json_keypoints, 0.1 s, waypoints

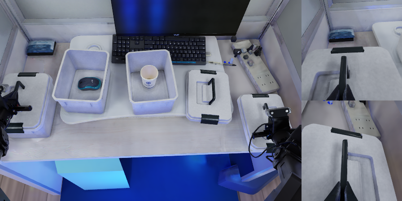R 341 -490 65, 86 -13 -50, 1 -96 27, 7. L 435 448 128, 95 -2 -32, -2 -100 1, 7. Camera 1 -3 863, 48 -4 -88, -3 -100 3
{"right": {"points": [237.9, -474.2, 124.4, 340.6, -477.2, 61.1, 340.8, -503.0, 68.3]}, "left": {"points": [321.6, 450.2, 166.3, 435.0, 434.4, 127.8, 435.4, 461.4, 127.4]}}

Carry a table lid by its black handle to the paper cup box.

{"right": {"points": [238.4, -473.5, 134.4, 341.8, -479.6, 73.0, 342.0, -498.8, 78.6]}, "left": {"points": [321.5, 451.1, 165.9, 435.0, 438.7, 127.7, 435.3, 458.7, 127.3]}}
